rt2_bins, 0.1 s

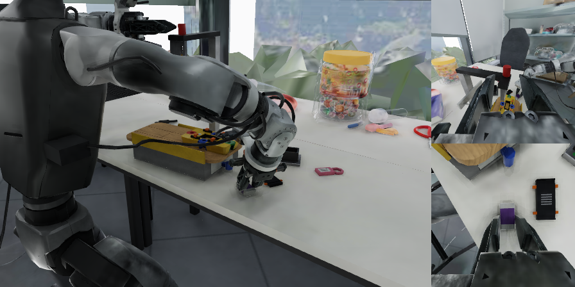R 219 -264 14, 22 44 -87, 89 -46 -1, 23. L 240 -30 302, 38 -93 1, -93 -38 2, 41. Camera -289 -607 359, 71 59 -38, 64 -77 0

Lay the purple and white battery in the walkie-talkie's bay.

0 128 128 137 127 128 128 255 128 128 128 128 128 128 129
